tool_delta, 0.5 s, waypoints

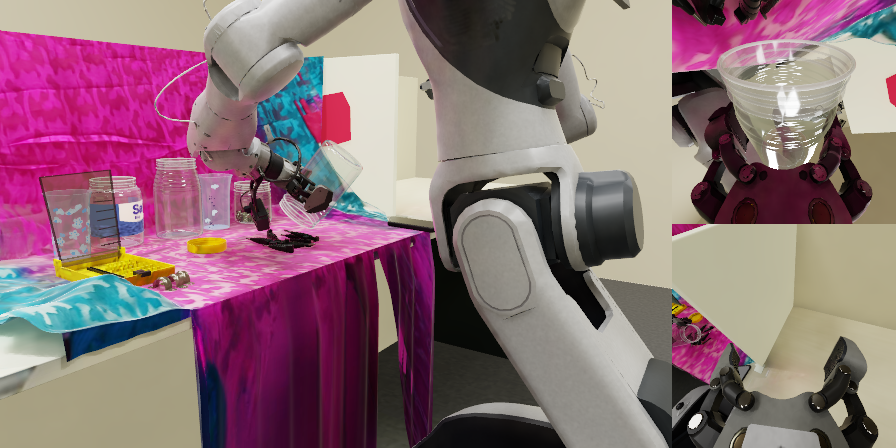R 237 -66 1646, -93 28 23, 25 3 97, 121. L -36 156 1211, 75 43 50, -34 -40 85, 105. Camera 274, 0 19 98, 100 0 0

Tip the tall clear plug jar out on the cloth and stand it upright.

L505513492499492492480
